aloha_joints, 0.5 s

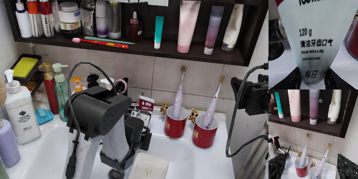R joints -29 48 54 -14 -51 -7, 294 -200 382, 92 38 -9, 38 -93 1, 72. L joints -21 116 33 61 -13 -1, 428 62 36, 92 -13 -37, -16 -99 -5, 33. Camera -252 0 717, 80 11 -59, 16 -99 3
[-0.365, 2.026, 0.570, 1.073, -0.220, -0.017, 0.35, -0.500, 0.845, 0.946, -0.240, -0.887, -0.119, 0.76]

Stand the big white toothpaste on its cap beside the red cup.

[-0.375, 2.007, 0.594, 1.178, -0.211, -0.033, 0.29, -0.500, 0.845, 0.946, -0.240, -0.887, -0.119, 0.76]
